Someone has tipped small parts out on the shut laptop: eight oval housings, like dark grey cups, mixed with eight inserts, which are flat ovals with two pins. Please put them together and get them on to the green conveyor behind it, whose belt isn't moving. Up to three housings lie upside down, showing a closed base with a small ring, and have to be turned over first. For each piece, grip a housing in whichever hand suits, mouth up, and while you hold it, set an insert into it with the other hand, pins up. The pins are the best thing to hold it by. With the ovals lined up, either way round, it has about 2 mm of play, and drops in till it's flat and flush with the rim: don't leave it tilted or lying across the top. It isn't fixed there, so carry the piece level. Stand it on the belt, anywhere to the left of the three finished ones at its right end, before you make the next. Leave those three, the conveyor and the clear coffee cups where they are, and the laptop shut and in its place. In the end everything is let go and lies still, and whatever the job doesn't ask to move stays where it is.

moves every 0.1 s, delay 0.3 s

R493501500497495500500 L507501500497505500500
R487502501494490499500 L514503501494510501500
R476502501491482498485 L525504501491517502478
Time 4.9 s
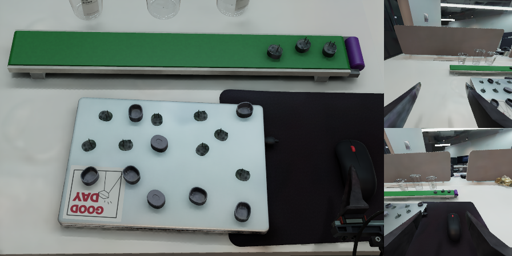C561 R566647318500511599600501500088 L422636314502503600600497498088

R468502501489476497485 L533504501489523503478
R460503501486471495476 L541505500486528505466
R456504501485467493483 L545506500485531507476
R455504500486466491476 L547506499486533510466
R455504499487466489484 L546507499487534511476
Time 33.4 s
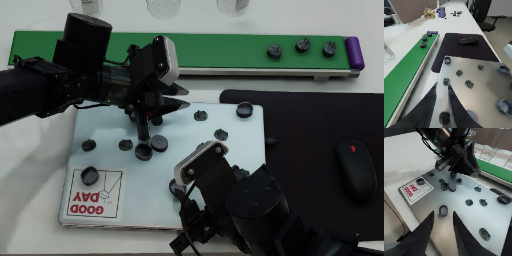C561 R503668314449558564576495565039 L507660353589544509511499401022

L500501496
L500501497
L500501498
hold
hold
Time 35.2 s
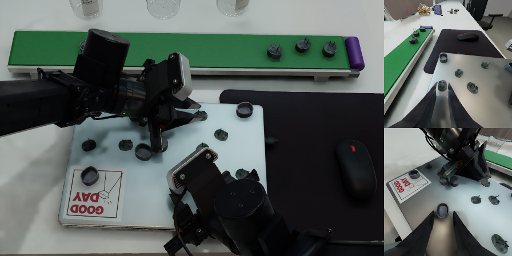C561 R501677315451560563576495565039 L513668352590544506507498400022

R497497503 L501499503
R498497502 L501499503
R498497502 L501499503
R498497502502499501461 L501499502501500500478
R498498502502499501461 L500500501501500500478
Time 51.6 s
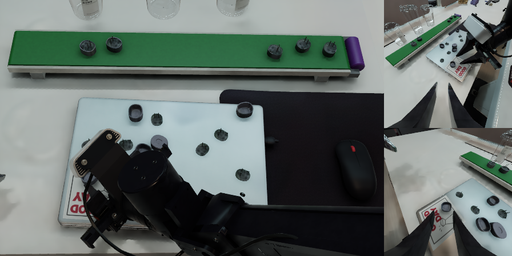C561 R470670316439560552562496578038 L444645315569555547556499417022

hold
hold
R497506502
R494511504
R491516507
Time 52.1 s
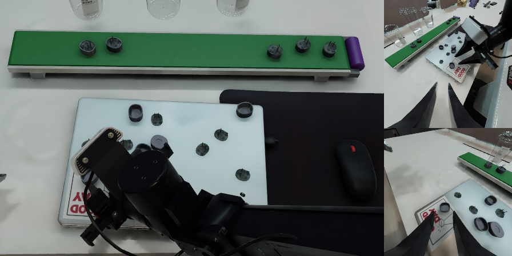C561 R470670316440559554564495577038 L445645315570554546555499417022

R489516509
R491512508
R493508505
R495503503
R496501502
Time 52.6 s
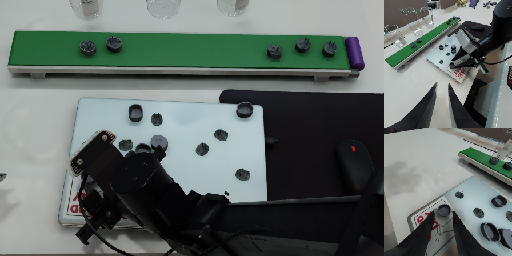C561 R467676319440560554564495577038 L445645315570554546555499417022

R498501501
R498501501
hold
hold
hold
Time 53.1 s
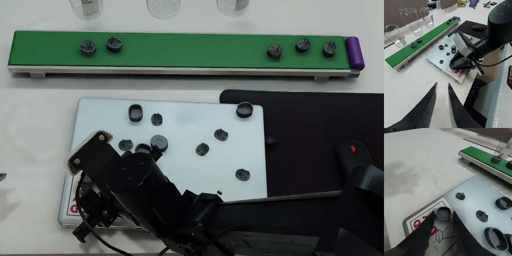C561 R466678320440559554564495576038 L445645315570554546555499417022

hold
R499501500500499500462
R500500500500499500462
R500500500500500500474
R500500500500500500474
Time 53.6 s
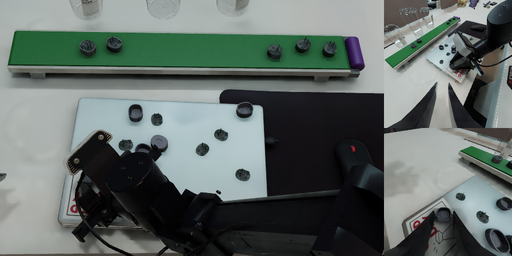C561 R466678320440559554564495577033 L445645315570554546555499417022

R500500500500500500474
hold
R500493500
R500487500
R510478499
R520473498500499500490
R535479497500498500490 L509502500500498500500
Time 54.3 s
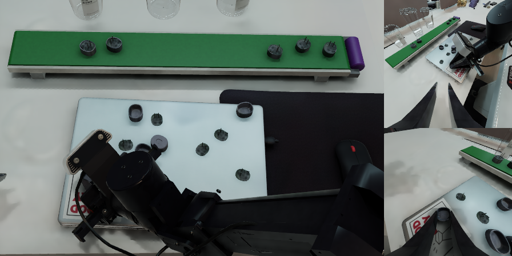C561 R466677320440559553564495577027 L445645315570554546555499417022

R544488496499497499490 L519504501500496500500
R554491495499496498490 L531508503500492500500
R560489494500495499490 L538510505500488499500
R567488492500494499490 L547510508500484498500
R570488491499493499490 L553510511501482498500
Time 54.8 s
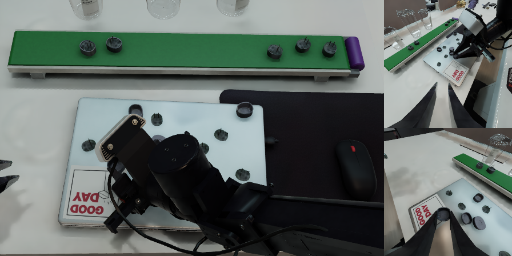C561 R480667320438559553563496578027 L451645314570553547555500417022

R571489490499493499490 L560510512502479498500
R570490489498492498490 L563510513503478497500
R566492487498492498490 L564509513503477496500
R563493486497492499490 L566505514505477495500
R554492487498492500490 L564504513505478495500
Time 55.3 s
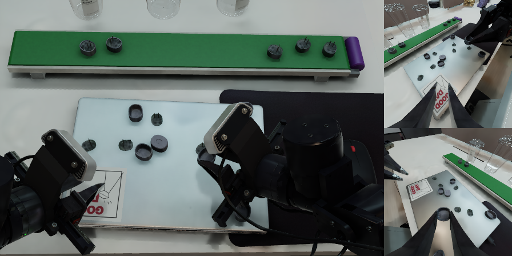C561 R514658320435557550559496581027 L479653315562554557568499427022

R546492488498492500490 L560504512505480495500
R533494488498492501490 L552504510504482496500
R525495489498493502490 L545505508503484497500
R511497491499495502490 L533505507503486499500
R501498493499497502490 L524505505502488500500
